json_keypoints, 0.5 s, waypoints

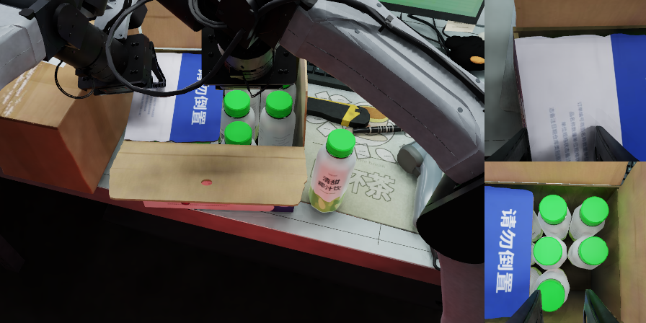R 315 -44 287, 53 -6 -85, -8 -100 3, 30. L 392 105 191, 34 -38 -86, -20 -92 33, 44. Camera -121 -6 751, 54 -3 -84, -6 -100 0
{"right": {"points": [251.5, -35.8, 388.4, 317.0, -18.8, 286.2, 313.1, -68.2, 287.5]}, "left": {"points": [351.1, 150.6, 293.7, 385.7, 75.6, 201.0, 398.7, 134.6, 180.1]}}

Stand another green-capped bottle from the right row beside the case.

{"right": {"points": [247.5, -41.1, 328.4, 314.8, -34.2, 226.3, 303.4, -82.1, 227.4]}, "left": {"points": [350.4, 145.3, 270.7, 376.5, 74.9, 172.3, 388.3, 131.7, 153.6]}}
